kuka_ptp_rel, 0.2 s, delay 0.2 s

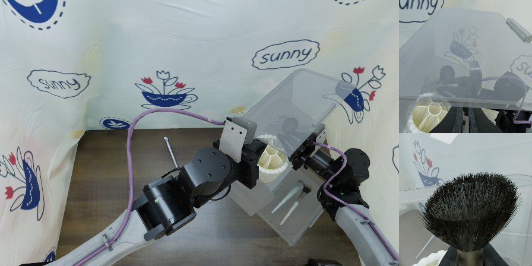R joints -6 73 36 33 -49 3, 370 -222 291, 73 68 -5, 67 -73 -11, 18. L joints -58 90 95 -16 -4 -28, 274 -105 451, 58 -79 -20, -67 -60 45, 5. Camera 60 40 938, 45 -3 -89, -3 -100 2

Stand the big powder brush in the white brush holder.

R: PTP_REL {A1 0.04, A2 -0.08, A3 0.30, A4 -0.47, A5 0.07, A6 -0.37}
R: GRIP(30.6)
L: GRIP(4.8)
